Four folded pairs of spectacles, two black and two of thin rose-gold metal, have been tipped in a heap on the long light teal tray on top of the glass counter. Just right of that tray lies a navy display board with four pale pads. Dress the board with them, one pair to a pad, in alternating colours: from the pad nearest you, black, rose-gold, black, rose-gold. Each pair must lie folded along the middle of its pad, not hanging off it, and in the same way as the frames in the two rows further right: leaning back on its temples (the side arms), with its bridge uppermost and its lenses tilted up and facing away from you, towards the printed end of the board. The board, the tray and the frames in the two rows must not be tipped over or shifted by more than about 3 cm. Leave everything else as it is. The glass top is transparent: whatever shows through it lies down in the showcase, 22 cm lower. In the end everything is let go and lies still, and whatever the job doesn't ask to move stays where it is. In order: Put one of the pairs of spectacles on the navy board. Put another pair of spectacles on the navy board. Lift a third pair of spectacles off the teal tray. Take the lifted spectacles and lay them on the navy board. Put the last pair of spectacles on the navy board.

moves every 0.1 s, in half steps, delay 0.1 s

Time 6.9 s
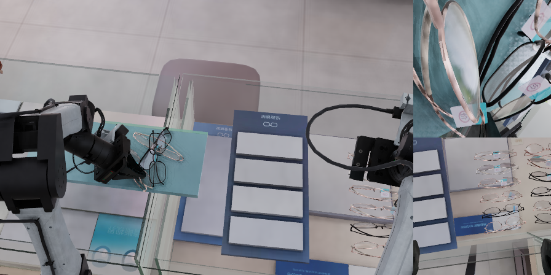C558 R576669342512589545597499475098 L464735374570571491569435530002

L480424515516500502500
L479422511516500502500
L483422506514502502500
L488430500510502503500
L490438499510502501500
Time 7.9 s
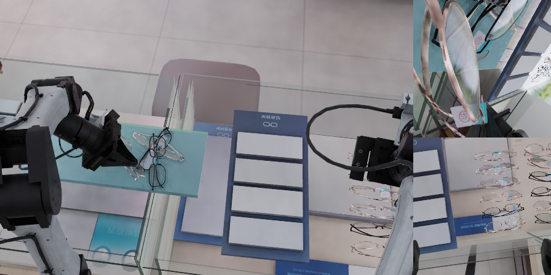C558 R576669342512589545597499475098 L461718373570571491569435531002

L497484505510502501500
L497484505508502501500
L497484505508502501500
L497486505508502501500
L496490503506502501500
L498496500
hold
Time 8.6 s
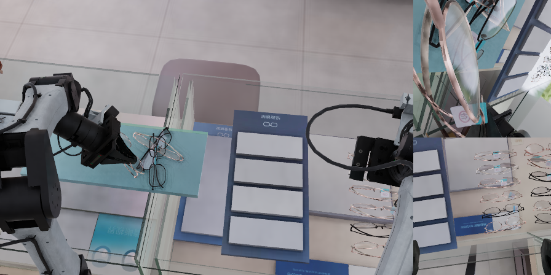C558 R576669342512589545597499475098 L461716373570571493570434528002

hold
hold
L525506503500494498500
L549510503497488496500
L575512502493480495500
L594512493484474490500
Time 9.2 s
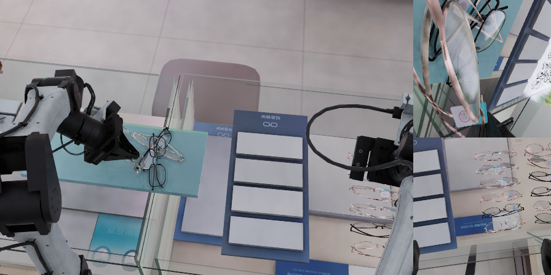C558 R576669342512589545597499475098 L465716377569573501570433524002

L594510493480468489500
L594510493478464489500
L592514493476462489500
L588520492473462492500
L582528492471460494500
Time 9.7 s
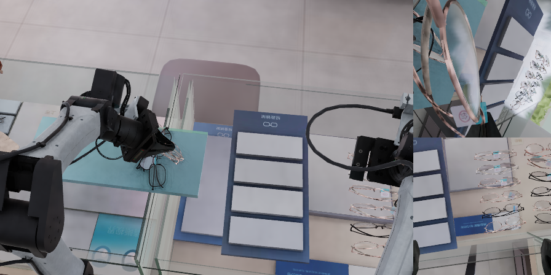C558 R576669342512589545597499475098 L485714381573567515561427531002

L580530497473458498500
L579532499475458497500
L575528503480458499500
L572530508482458499500
L570534512482460501500
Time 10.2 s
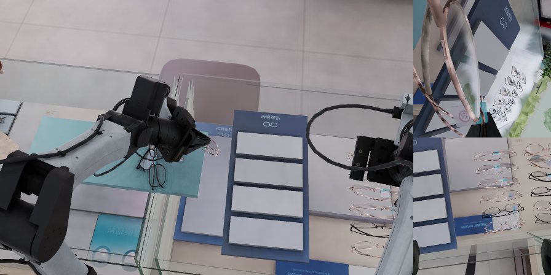C558 R576669342512589545597499475098 L504712385573562529549423542002

L548544509480466503500
L551542517484466502500
L564524527492464499500
L583518529493464497500
L558522522494470499500
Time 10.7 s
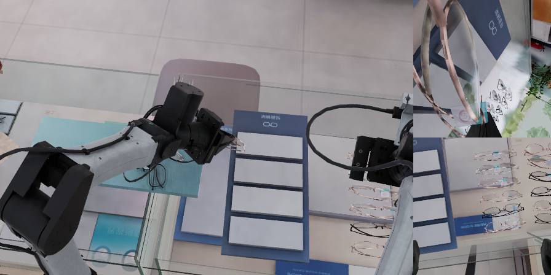C558 R576669342512589545597499475098 L518714387569562538540424552002

L556526522494468499500
L564526525494466501500
L583524527496464499500
L557524518496472499500
L553528521496470501500
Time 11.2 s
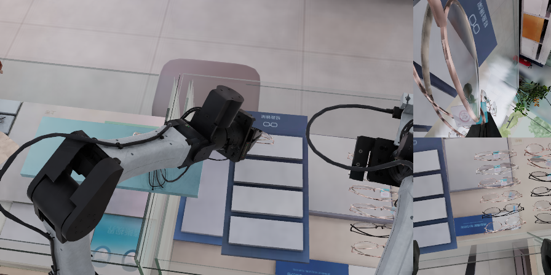C558 R576669342512589545597499475098 L532715391563561548530424558002

L558530522496468501500
L569532518496468501500
L550538509494472503500
L532546514496476503500
L525548517498478502500
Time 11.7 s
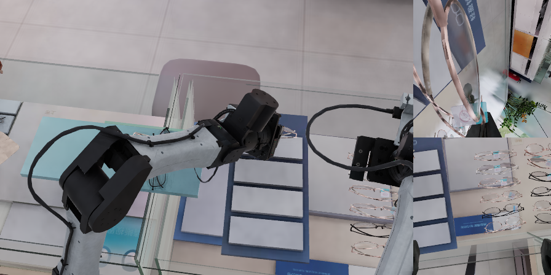C558 R576669342512589545597499475098 L542715394557560556521424561002

L524554515498482502500
L525550509500484500500
L521540503500488500500
L512538502498492502500
L508538501498494502500
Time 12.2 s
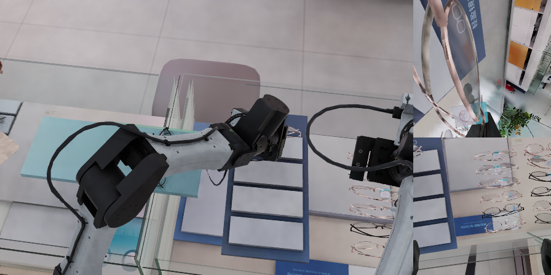C558 R576669342512589545597499475098 L545720397552560561516423562002

L506542501
L504548499497496505500
L500554498497496507500
L500550498497496507500
L498546498497496505500
